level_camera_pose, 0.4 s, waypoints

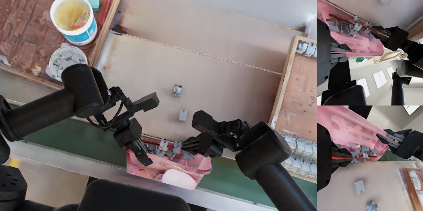R 89 1085 47, -68 72 -14, 20 37 91, 6. L -33 1009 8, 53 37 -76, -14 -85 -51, 3. Camera 1111, 0 99 16, 100 0 0
R522771262432572486520537591006 L492752252553537424486415449003

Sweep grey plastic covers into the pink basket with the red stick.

R524764267432572485520537591000 L492752253553537424487415449000
